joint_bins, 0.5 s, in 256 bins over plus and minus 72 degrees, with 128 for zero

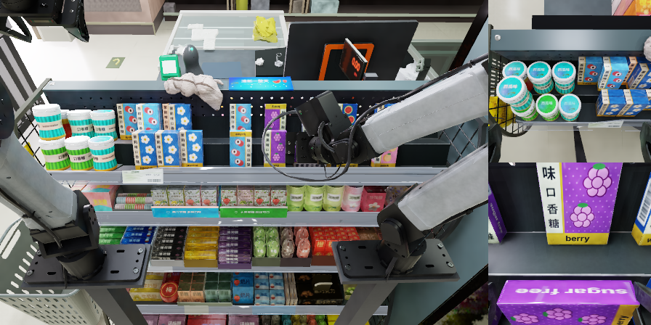R joints 37 71 18 5 28 28, 269 -171 54, 75 -1 -66, -2 -100 -1, 98. L joints 12 76 98 -83 6 12, 275 323 325, 50 0 -87, -1 -100 -1, 98. Camera -279 4 551, 71 -2 -70, -2 -100 0

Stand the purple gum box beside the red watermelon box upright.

129 129 128 128 129 129 255 128 128 128 128 128 128 255
